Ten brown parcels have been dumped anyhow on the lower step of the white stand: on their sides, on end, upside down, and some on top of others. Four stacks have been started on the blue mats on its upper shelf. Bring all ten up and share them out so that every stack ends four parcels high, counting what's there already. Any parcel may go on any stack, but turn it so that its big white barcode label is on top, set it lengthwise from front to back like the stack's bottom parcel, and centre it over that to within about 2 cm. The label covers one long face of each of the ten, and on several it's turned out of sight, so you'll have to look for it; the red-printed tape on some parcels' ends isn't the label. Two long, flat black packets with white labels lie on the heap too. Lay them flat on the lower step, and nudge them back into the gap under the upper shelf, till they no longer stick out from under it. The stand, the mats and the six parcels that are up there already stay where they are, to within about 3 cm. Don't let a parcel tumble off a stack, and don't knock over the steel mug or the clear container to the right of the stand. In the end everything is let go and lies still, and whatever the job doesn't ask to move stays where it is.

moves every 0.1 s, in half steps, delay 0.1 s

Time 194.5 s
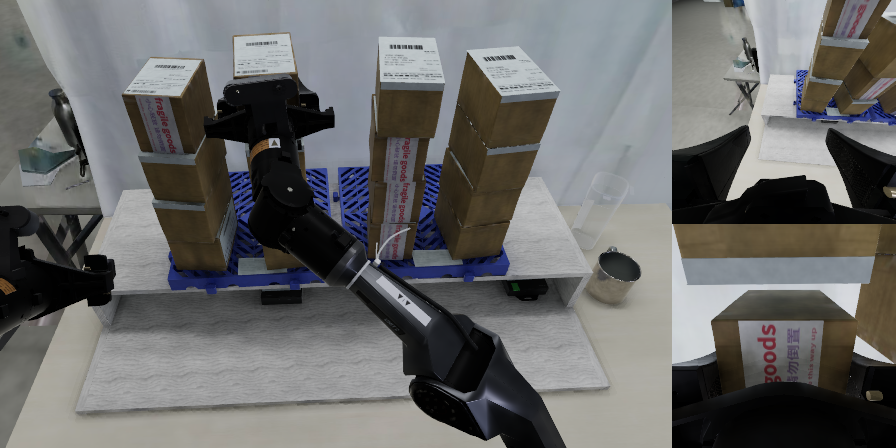C545 R475590405485494599401498485076 L419619343495561579600498508098

R506528512491502499490
R509520509493502500490
R513510507493502503490
R513506507494502501490
R511504505
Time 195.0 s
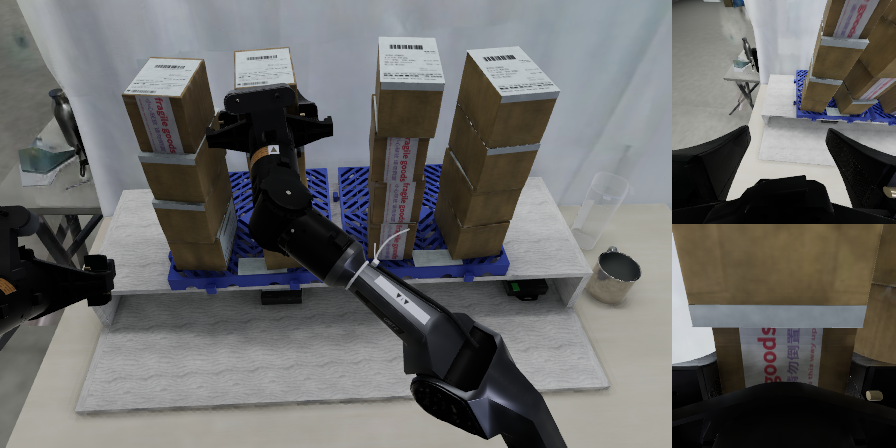C545 R475595406485498599401500485076 L419619343495561579600498508098

R511504505
R511502505
R511502505
R511502505
R509502504
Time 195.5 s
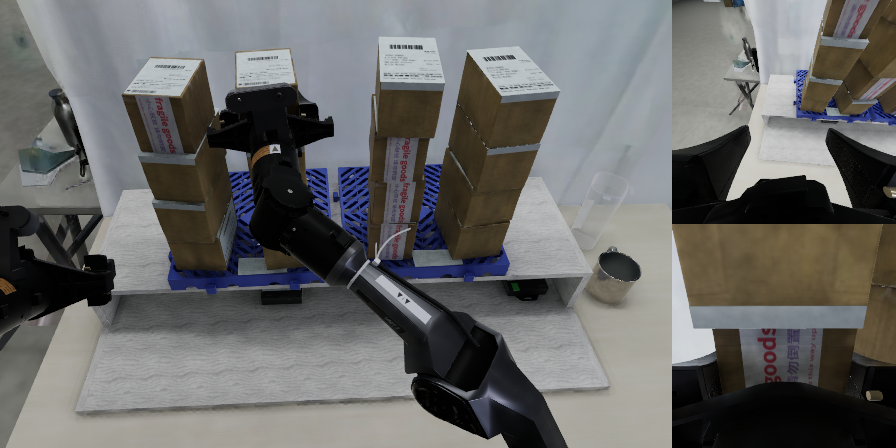C545 R475595406485499599401499485076 L419619343495561579600498508098

R509502504
R508502503
R506502502
R504502501
hold
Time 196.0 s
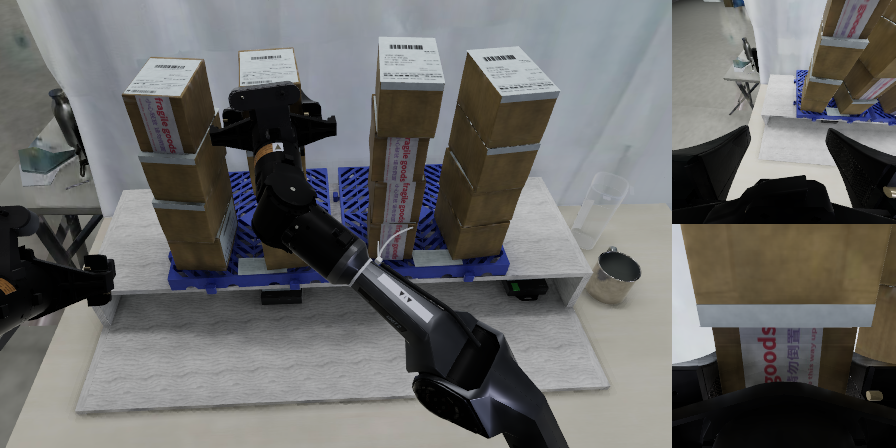C545 R476595406486500599401499486076 L419619343495561579600498508098

hold
hold
hold
R497500500500500500525
R497500500500500500525
R498500499500500500517
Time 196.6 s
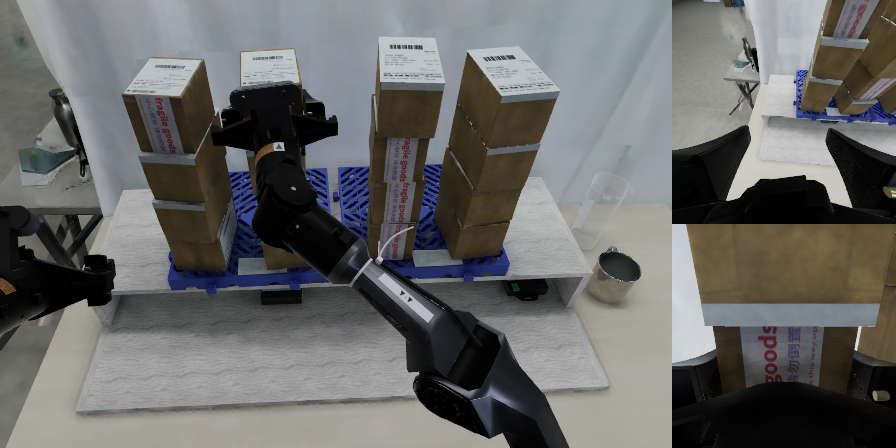C545 R477594406487499599401499487098 L419619343495561579600498508098

R494506501
R494510501
R494510501
R493512503
R494510501
R494510501
R497508483
R499504467
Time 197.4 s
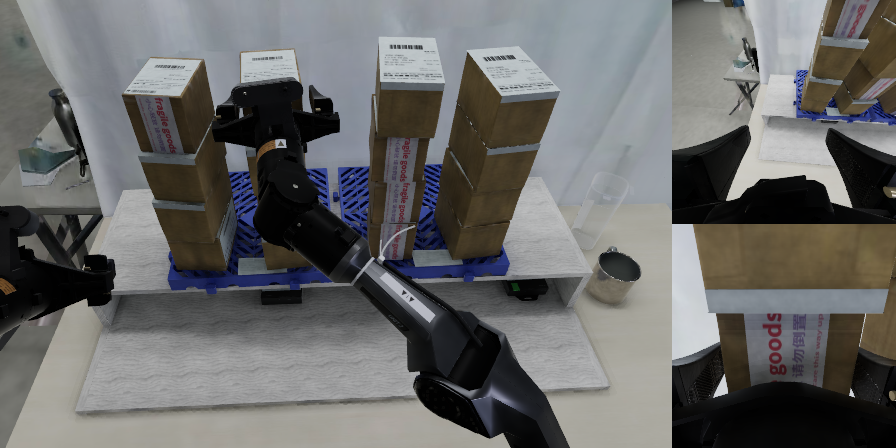C545 R477594406487500599401499487099 L419619343495561579600498508098

R505496445
R511478424
R513474411
R513478413
R512484422
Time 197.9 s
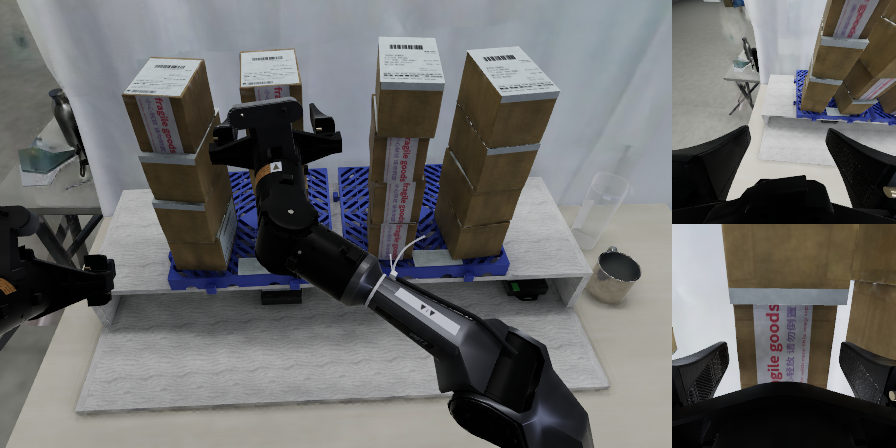C545 R478594393486501599401500486099 L419619343495561579600498508098

R509488450
R508494459
R505498462
R505498462
R504496464
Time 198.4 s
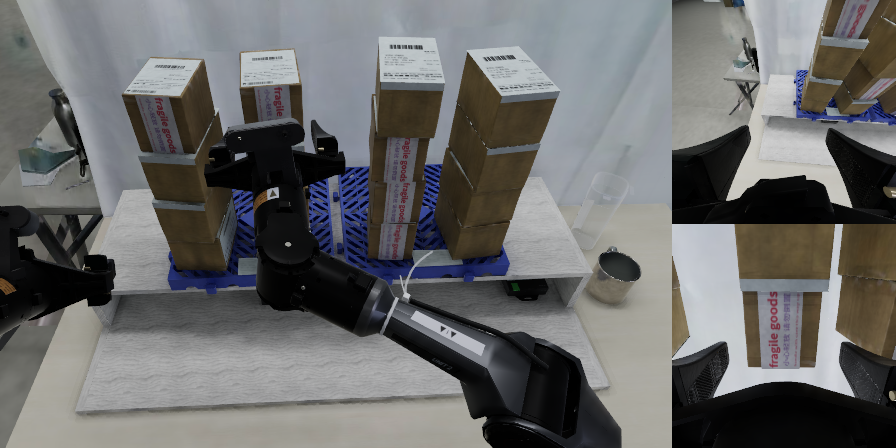C545 R478594383486500599401500486099 L419619343495561579600498508098

R505494469
R504494474
R505494476
R504494478
R504494478
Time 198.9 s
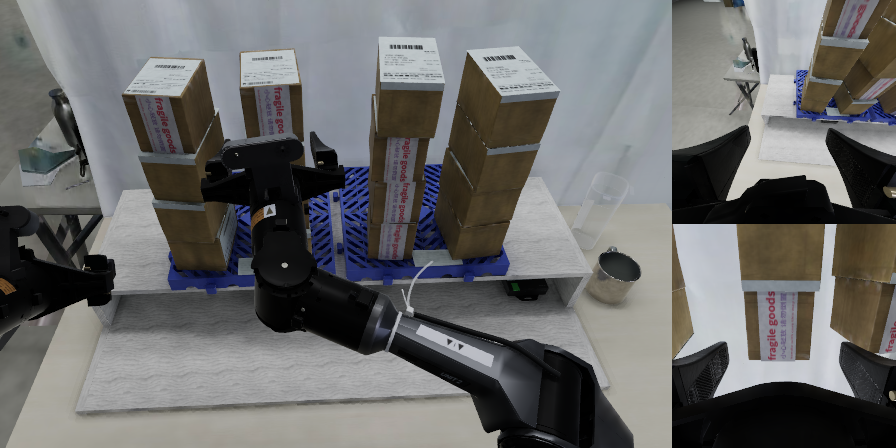C545 R478595379486500599401500486099 L419619343495561579600498508098

R504494481
R505492486
R504492491
R505492494
R505492494
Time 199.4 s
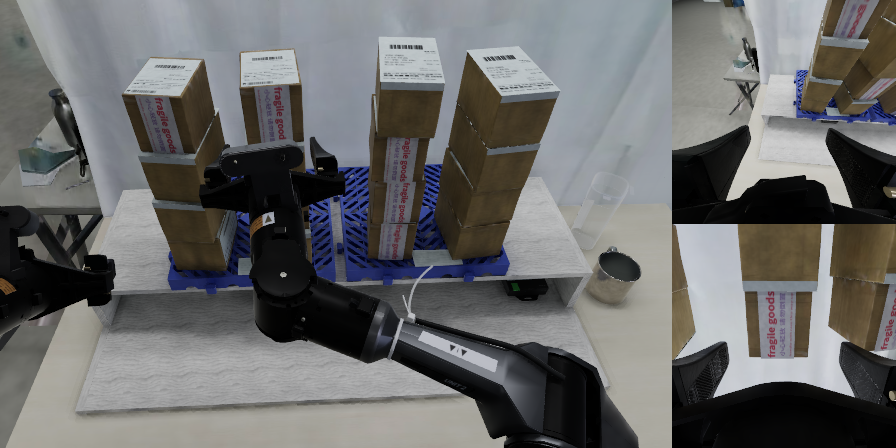C545 R479595377486500599401500486099 L419619343495561579600498508098

R504492495
R504490495
R504492495
R502496497
hold
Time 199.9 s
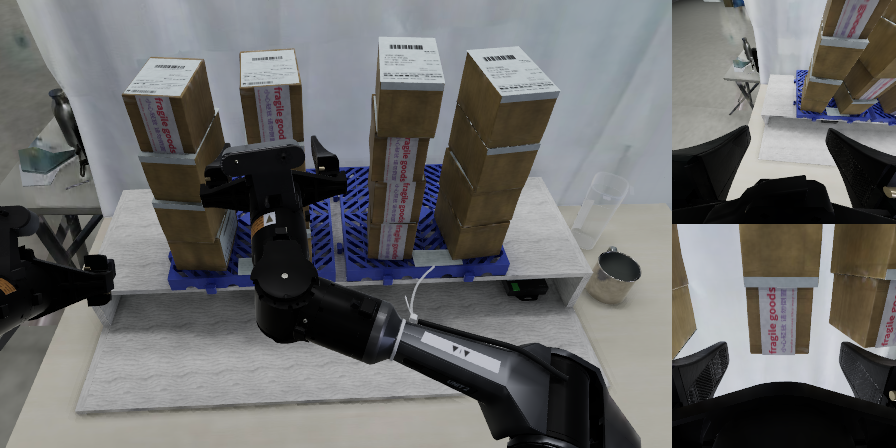C545 R479594376486499599401499486099 L419619343495561579600498508098

hold
hold
hold
hold
hold
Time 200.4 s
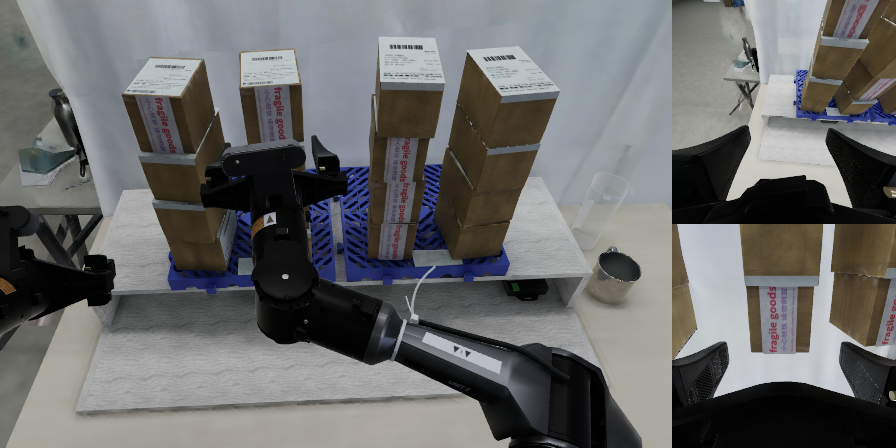C545 R479594376486499599401499486099 L419619343495561579600498508098

hold
hold
hold
hold
hold
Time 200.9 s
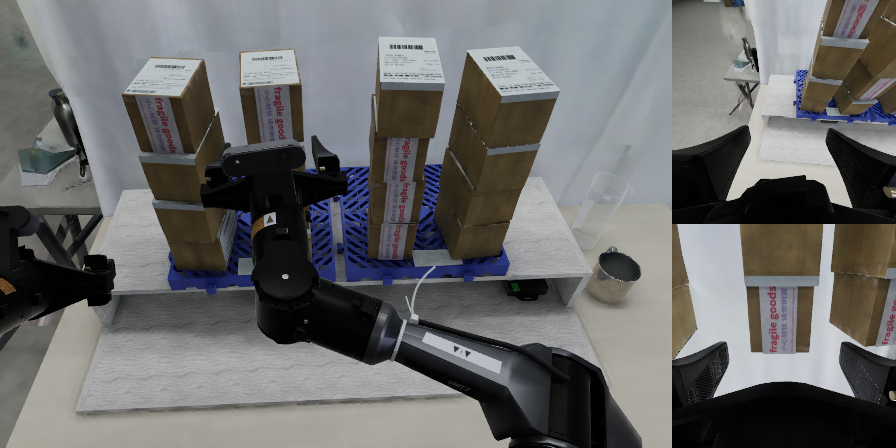C545 R479594376486499599401499486099 L419619343495561579600498508098

hold
hold
hold
hold
hold
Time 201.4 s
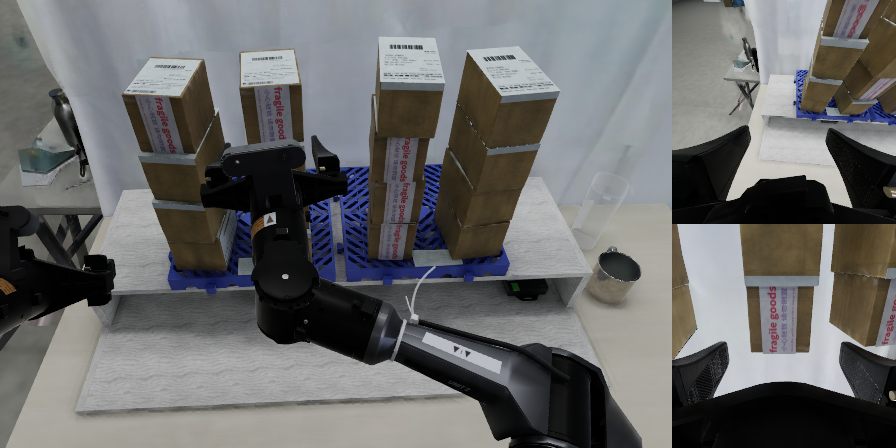C545 R479594376486499599401499486099 L419619343495561579600498508098

done
